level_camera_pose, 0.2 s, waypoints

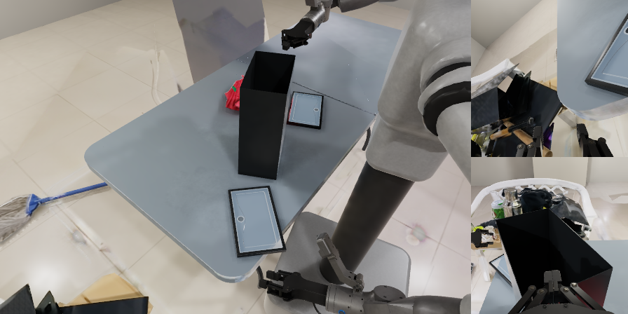R 147 414 860, -58 14 -80, -81 1 58, 0. L 74 712 287, -89 27 37, 46 57 68, 39. Camera 770, 0 72 70, 100 0 0
R537603465442514420419501558000 L519678322411527537546557568039

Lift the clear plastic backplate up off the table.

L520680321413522545547566559038
